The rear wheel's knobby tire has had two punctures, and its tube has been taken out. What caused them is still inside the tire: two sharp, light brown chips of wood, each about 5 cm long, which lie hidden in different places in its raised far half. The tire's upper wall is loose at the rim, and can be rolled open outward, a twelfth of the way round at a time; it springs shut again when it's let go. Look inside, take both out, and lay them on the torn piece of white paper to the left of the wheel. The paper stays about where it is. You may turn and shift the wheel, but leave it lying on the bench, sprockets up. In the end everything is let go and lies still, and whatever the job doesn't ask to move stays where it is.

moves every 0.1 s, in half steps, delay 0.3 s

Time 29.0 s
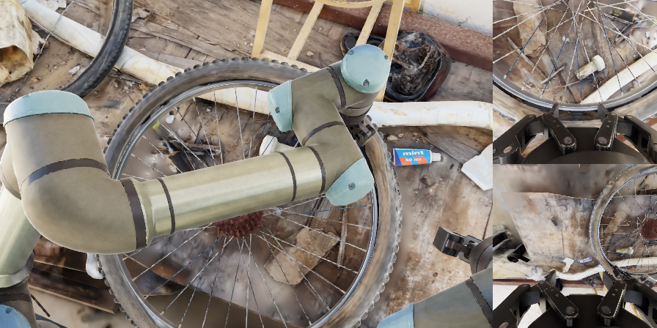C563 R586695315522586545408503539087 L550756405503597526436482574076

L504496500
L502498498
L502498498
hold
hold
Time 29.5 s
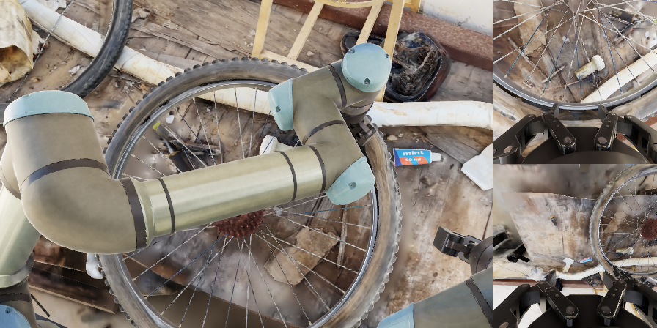C563 R586695315522586545408503539087 L550755405503596526436482574076

hold
L498500498
L494502494
L489502491
L485502489
L485494487
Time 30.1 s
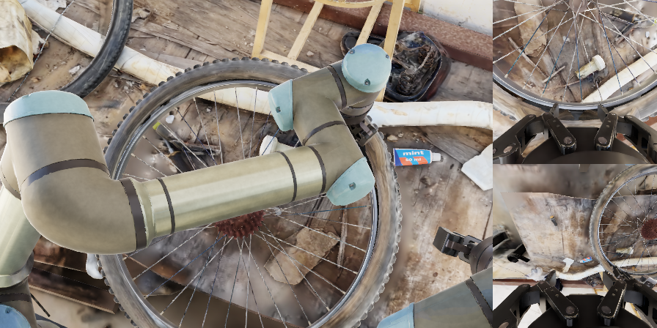C563 R586695315522586545408503539087 L550755404503596526436482574076

L483490485
L502494464502512506500
L521502445503524510500
L542514422505538516500
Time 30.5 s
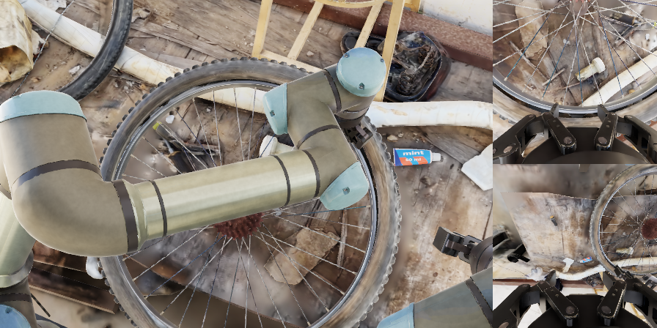C563 R586695315522586545408503539087 L548754402504596526436482574076

L547524413505542516500
L549536401507546520500
L542540396507546520500
L529538408507540518500
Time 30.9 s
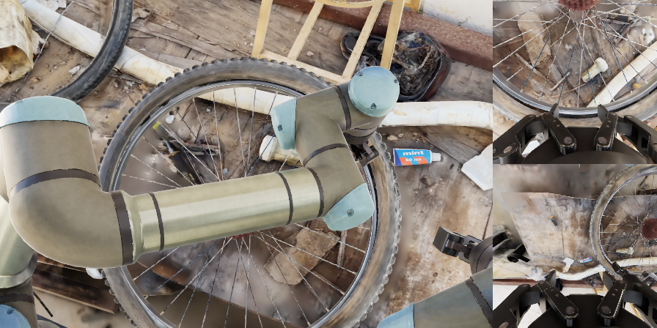C563 R586695315522586545408503539087 L554755390502596528453476585076

L518532425505532514500
L506522462502518508500
L499512486500508504500
L496506502
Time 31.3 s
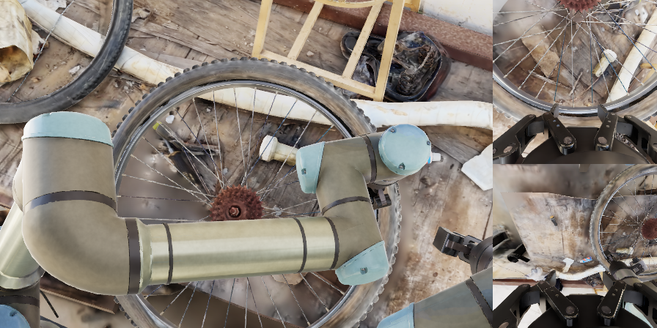C563 R586695315522586545408503539087 L561760373500595532479469593076

L496504502
L496504500
L496504500
L496504500
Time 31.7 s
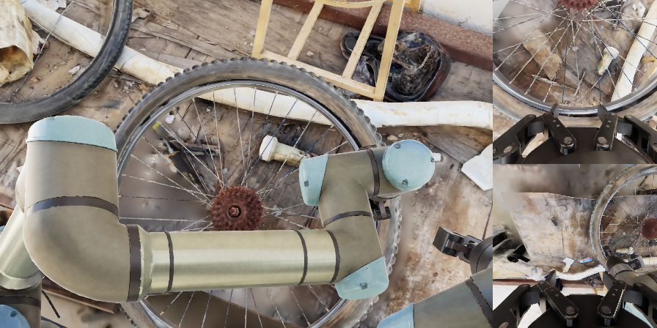C563 R586695315522586545408503539087 L561761371500595532483468593076

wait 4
L502520506
L505538512
L507542514
L505532510
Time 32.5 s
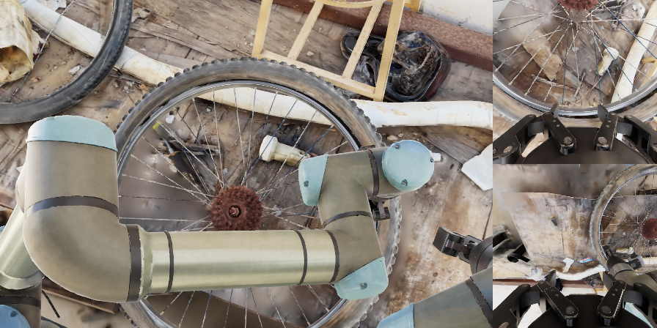C563 R586695315522586545408503539087 L561762371500595532483468593076

L506518506
L508514506
L514506503
L516500503
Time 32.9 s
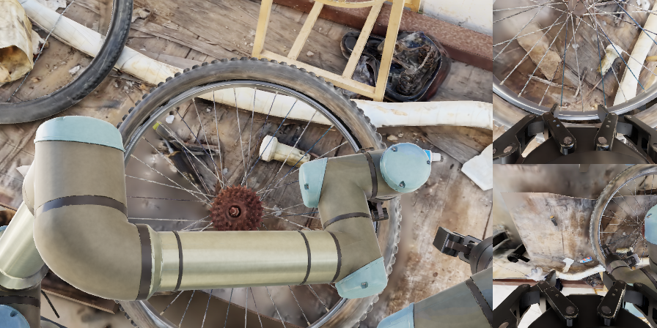C563 R586695315522586545408503539087 L561768373500595532483468593076

L516492501
L514488497
L514480495
L514476493
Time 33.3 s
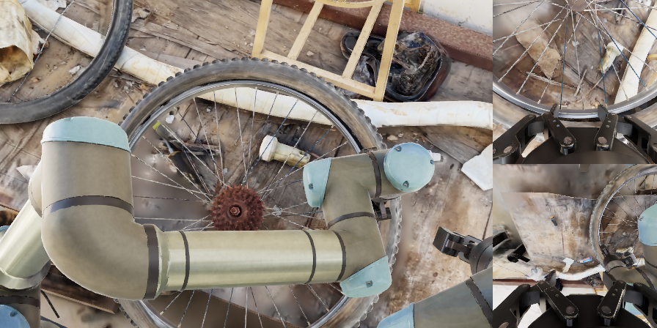C563 R586695315522586545408503539087 L563769373500595532483468593076

L510484493
L508492496
L504500498
L504500498
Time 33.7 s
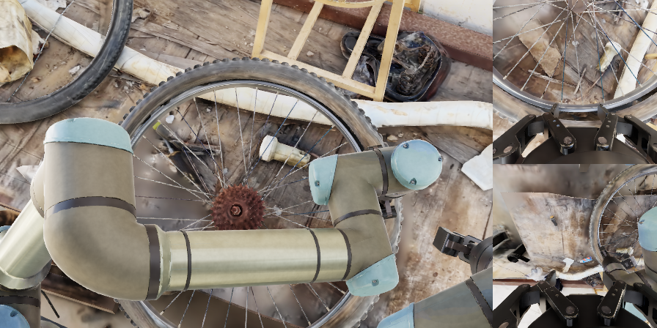C563 R586695315522586545408503539087 L565765373500595532483468593076

L504500498
L504500498
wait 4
L506500500490500495500
L508500500479500489500
L512500499473500481500
L514498499475500477500
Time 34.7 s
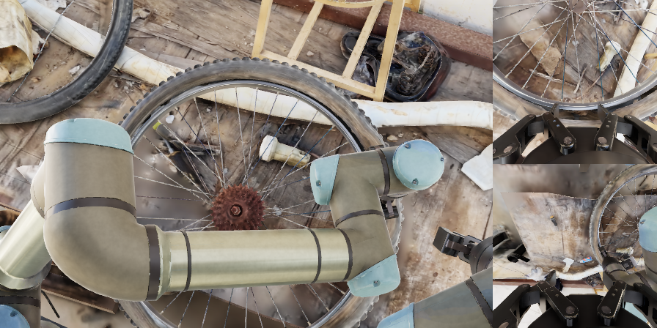C563 R586695315522586545408503539087 L565765372500595531483469594076

L516492501487512481500
L518484501499526486500
L516488507522520493500
L515494511534504496500
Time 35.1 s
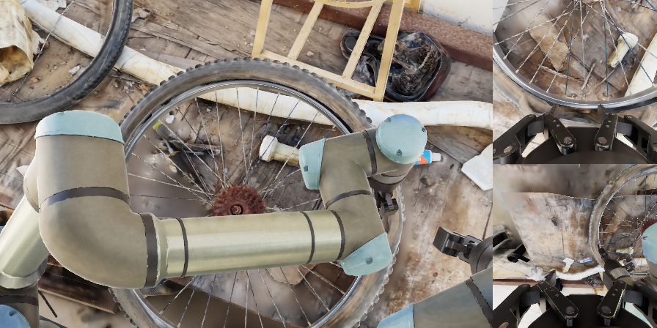C563 R586695315522586545408503539087 L568766372512598516482487597076

L511500515546492500500
L507500516548492499500
L503502516550492501500
L501504516548492501500
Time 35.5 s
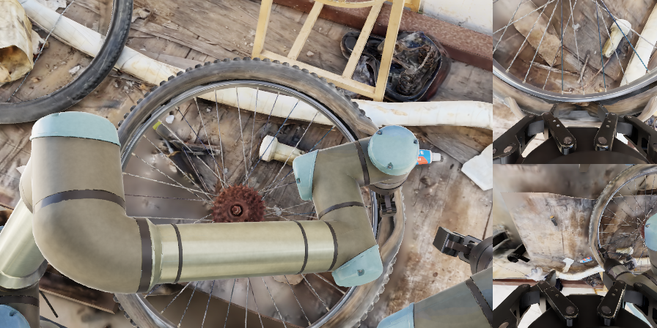C563 R586695315522586545408503539087 L570765374516593532488469594076

L501502510528480499500
L496502502510468491500
L502508494479478489500
L508518492463498488500
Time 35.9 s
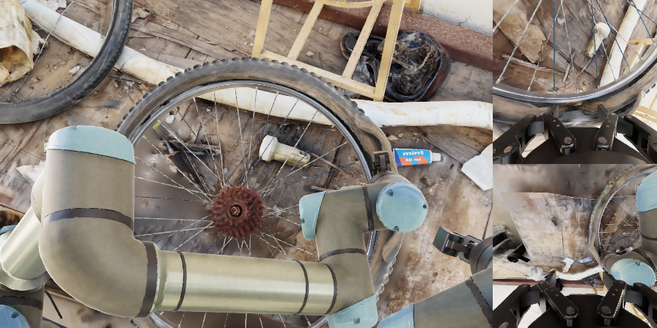C563 R586695315522586545408503539087 L570766377512580558483444581076

L511522489451512489500
L511516487451512489500
L511512485451512489500
L511514485451512489500
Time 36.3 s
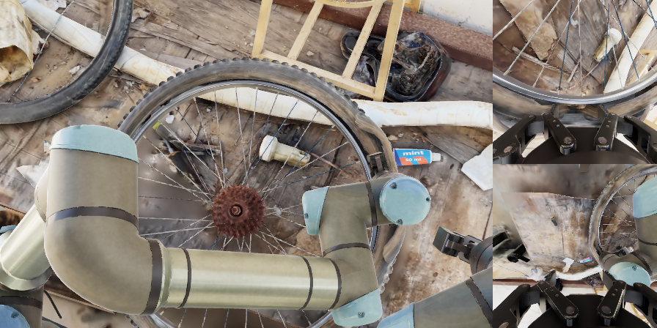C563 R586695315522586545408503539087 L571770375513589543474461588076

L504510492472522500500
L496502500492532508500
L495502514523520511500
L499506526538500508500
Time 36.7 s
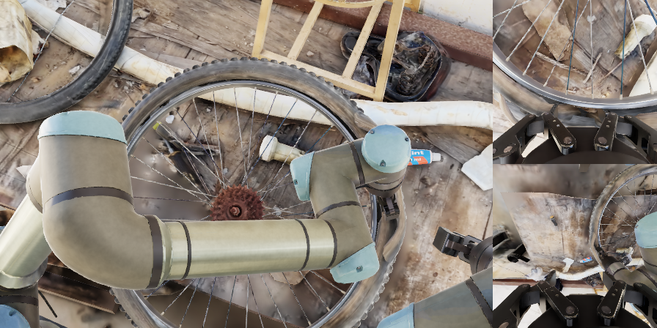C563 R586695315522586545408503539087 L572772373521597514480490598076

L502504532550488505500
L502498532550490505500
L497502518530484500500
L494504506512478495500
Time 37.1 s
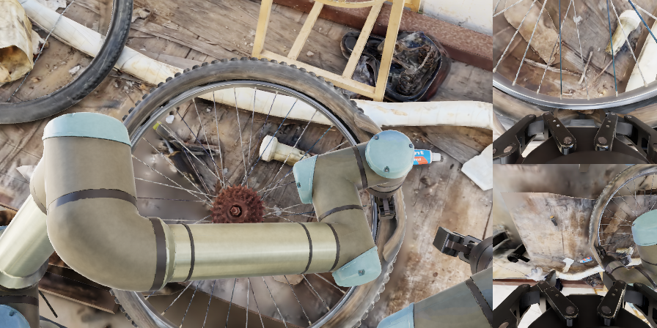C563 R586695315522586545408503539087 L571773376515593532488470594076

L498510492484488493500
L503514486472502496500
L507510482476506497460
L507500482492502498460
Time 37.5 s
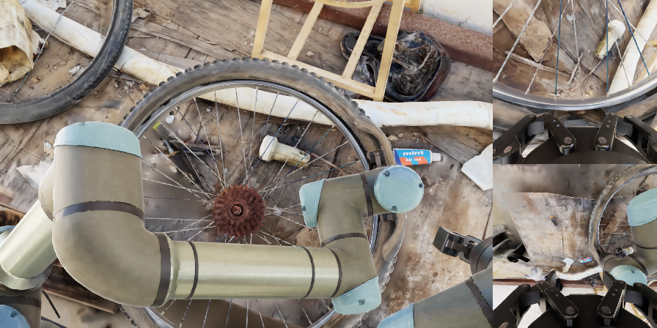C563 R586695315522586545408503539087 L570774378512589544478459589076

L503498484500500498460
L501498488500500498460
L502496494500500498460
L502496496500500500460
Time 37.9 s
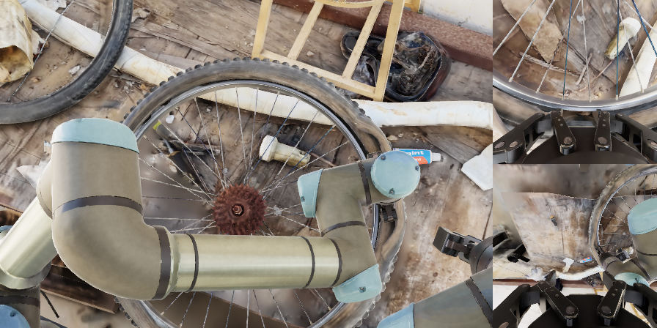C563 R586695315522586545408503539087 L571775375514593534480469593052

L502496500500500500460
L502496500
L502496500
hold
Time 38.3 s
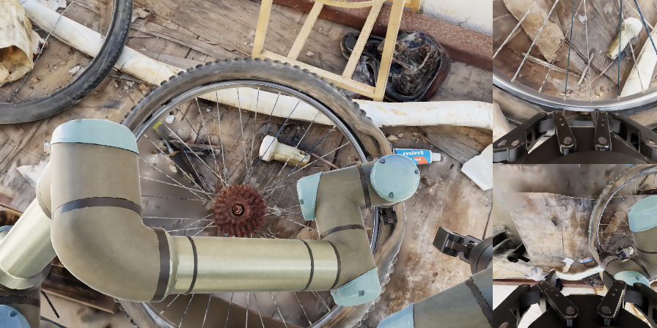C563 R586695315522586545408503539087 L571775374515593534480469593052

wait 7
L508490500504508492490
L514484499507514484490
L510476495507512486490
L504474492504504494490
L499468488
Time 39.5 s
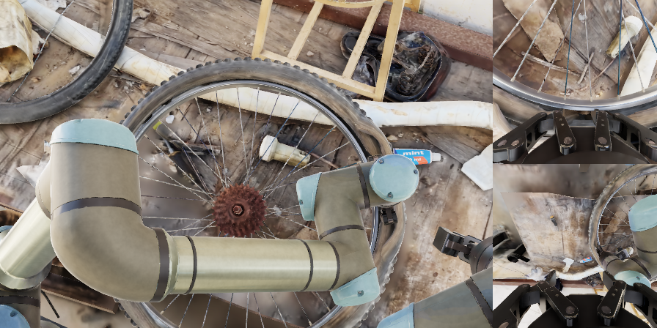C563 R586695315522586545408503539087 L572774374520592535482468593052

L499464488
L497454486
L493452486498500502490
L485454485498498504490
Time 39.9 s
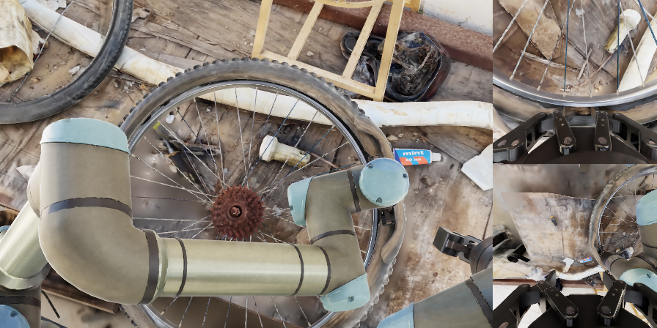C563 R586695315522586545408503539087 L572771372522591536483467593052

L481458483498496508490
L473440479498502506490
L465420476496508506490
L419426484494514504490
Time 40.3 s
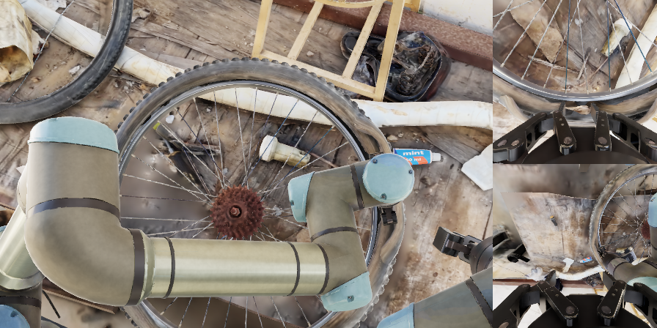C563 R586695315522586545408503539087 L569764370519592535483468593052

L376450497494514506490
L346468508494516506490
L346470510494516506490
L346474512492516506490
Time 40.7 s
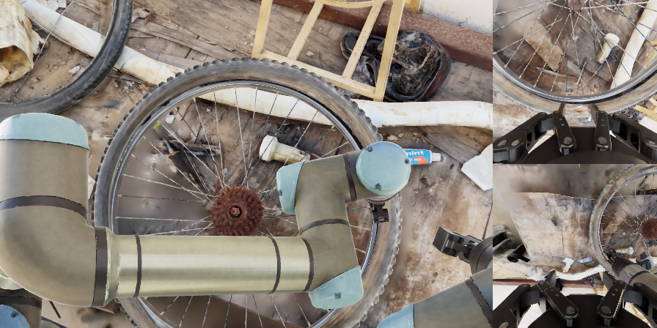C563 R586695315522586545408503539087 L556752367517593531491470595052

L346476512492514506490
L345482514492516506490
L345486514494516506490
L343494518494516506490
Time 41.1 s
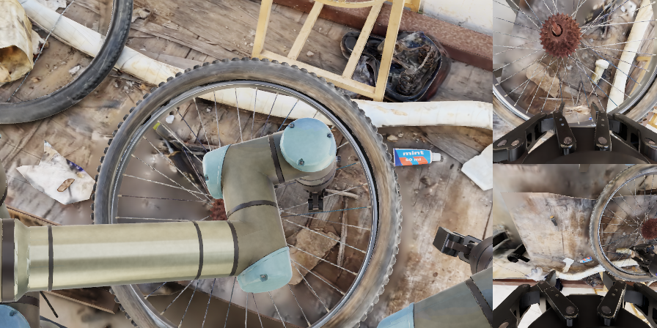C563 R586695315522586545408503539087 L528747369516595525502474597052

L343498520494516506490
L345506524494516506490
L347510524494516508490
L347520526494514508490
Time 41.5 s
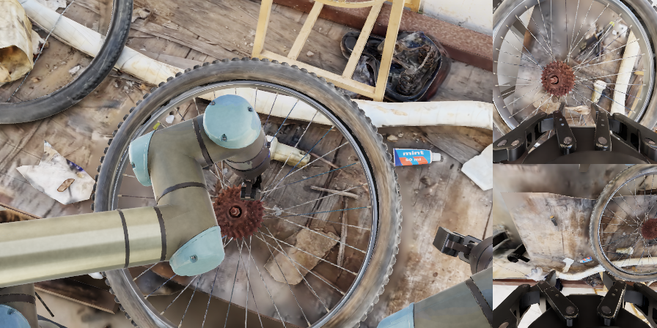C563 R586695315522586545408503539087 L500746372515597520513478597052

L347524528492516508490
L349532530492516506490
L350536532492516506490
L350540534494514506490
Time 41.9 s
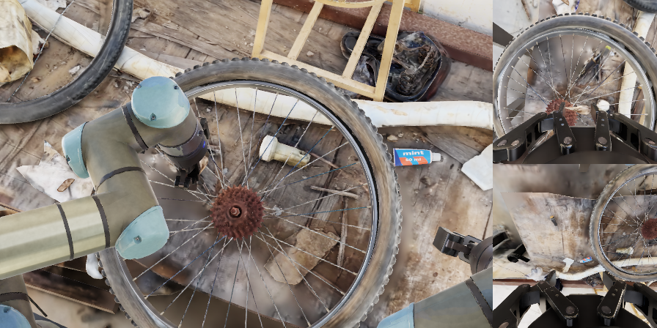C563 R586695315522586545408503539087 L472749377512598515523483596052

L352540534494514506490
L352540534494516506490
L354540534494516506490
L352540534494516506490
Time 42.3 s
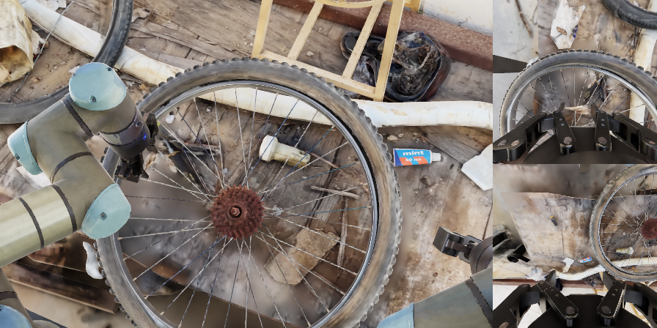C563 R586695315522586545408503539087 L444756383509599510533488593052

L354542534492514508490
L351542532492516508490
L354542534492516506490
L358544534494516506490
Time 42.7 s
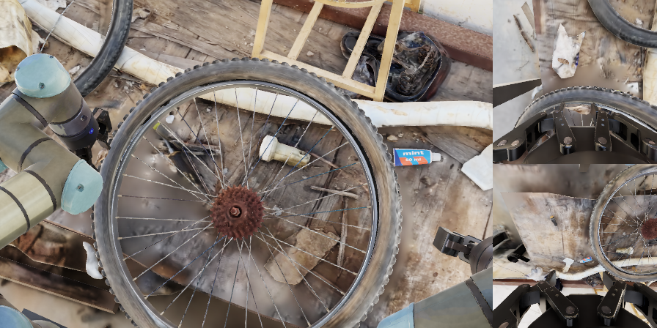C563 R586695315522586545408503539087 L417763389505600505543493590052

L362548533494514506490
L405570521496510504490
L443590513
L482592503
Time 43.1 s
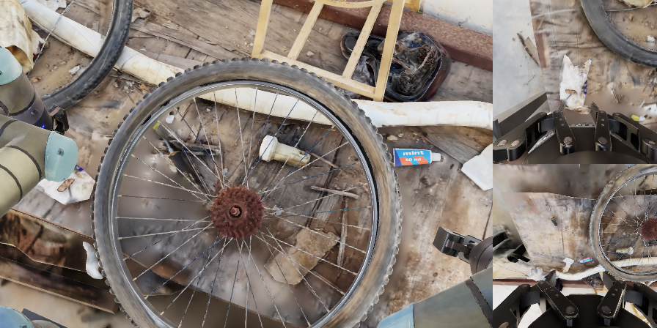C563 R586695315522586545408503539087 L391772395501600501552499585052

L490576501
L498542498
L498518498
hold
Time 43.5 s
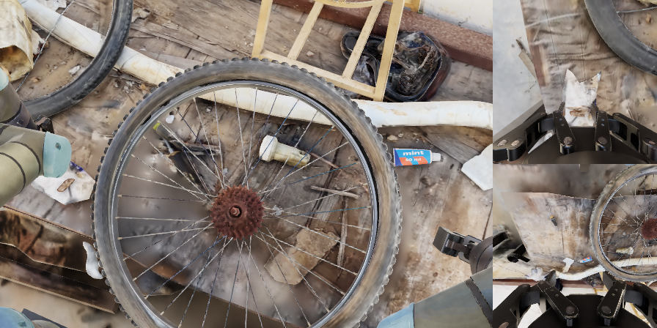C563 R586695315522586545408503539087 L384786397501600500554499584052

hold
L498520498
L496538500
L494554500
L494554500
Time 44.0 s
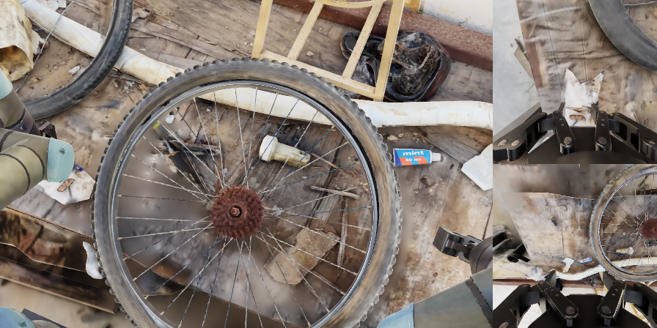C563 R586695315522586545408503539087 L384789397501600500554500584052

L496542498
L498530498
L498516498
L498510498
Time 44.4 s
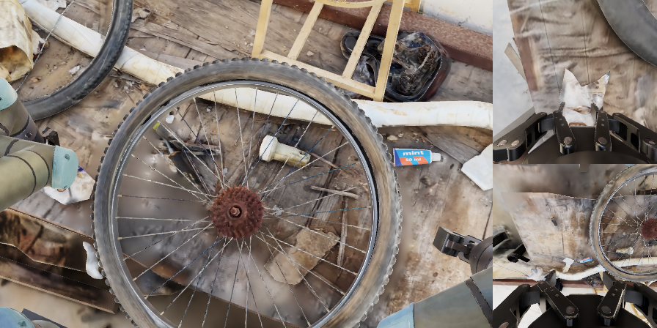C563 R586695315522586545408503539087 L383798397501600500554500584052

L498504498500500502516
L500502498500500502516
L500502500500500502516
L500500500500500500510
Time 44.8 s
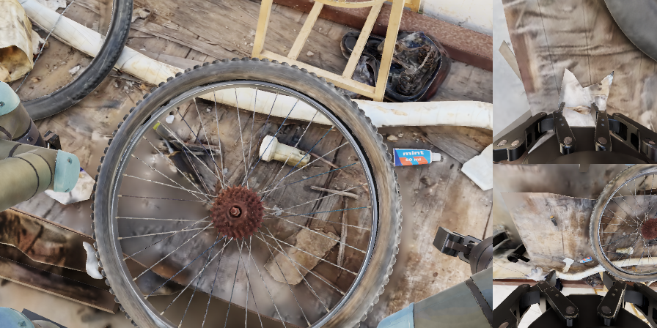C563 R586695315522586545408503539087 L383800397501600500554500584052

hold
hold
hold
L500474500
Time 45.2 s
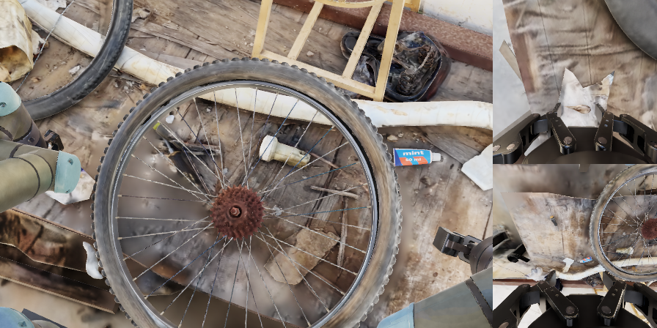C563 R586695315522586545408503539087 L383801397500600500554500584067

L500450500
L500408502500500500510
L500388502500500500510
L500372502500500500516
L500374502500500500507
L500398502500500500510
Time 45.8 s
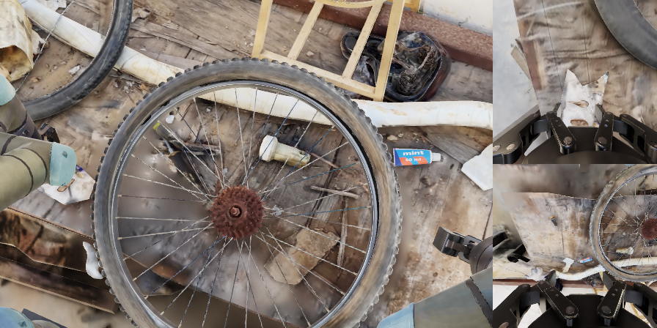C563 R586695315522586545408503539087 L383787397500600499554501584077

L500420502
L500460500
L500482500
hold
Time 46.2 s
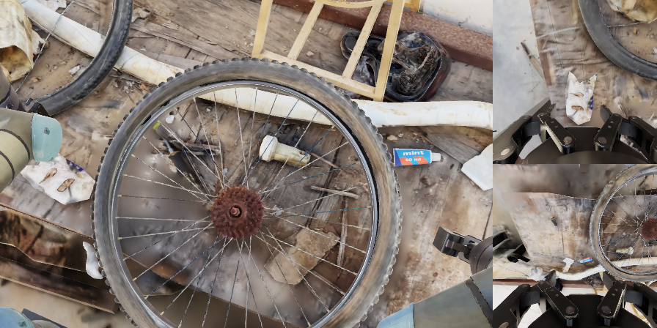C563 R586695315522586545408503539087 L383768397500600499554501584087

hold
hold
hold
hold
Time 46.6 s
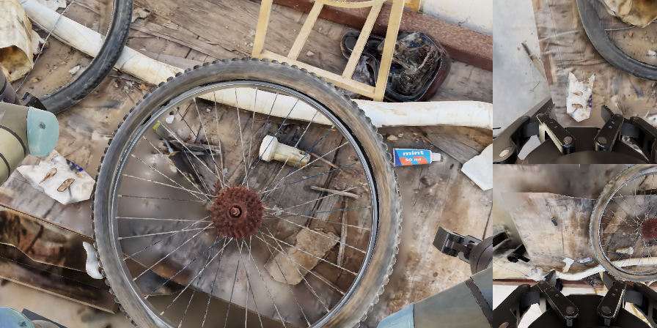C563 R586695315522586545408503539087 L383766397500600499554501584087

hold
hold
hold
hold
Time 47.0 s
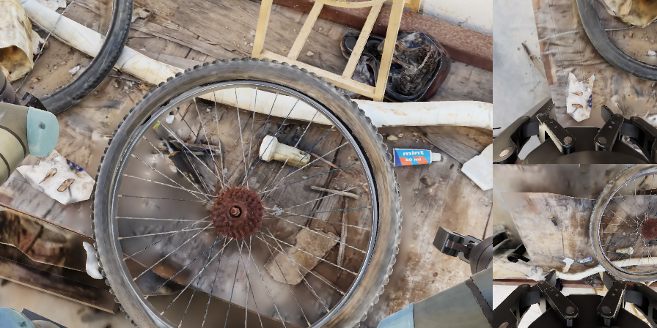C563 R586695315522586545408503539087 L383766397500600499554501584087

hold
hold
hold
hold
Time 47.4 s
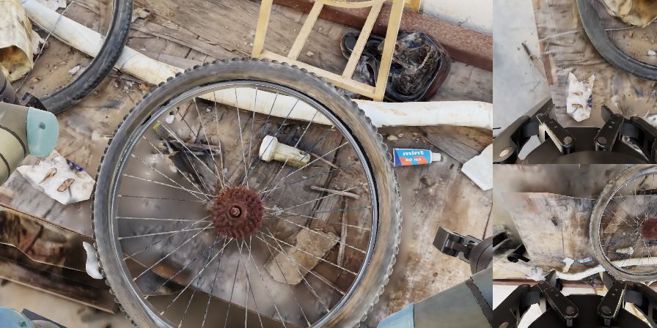C563 R586695315522586545408503539087 L383766397500600499554501584087

done
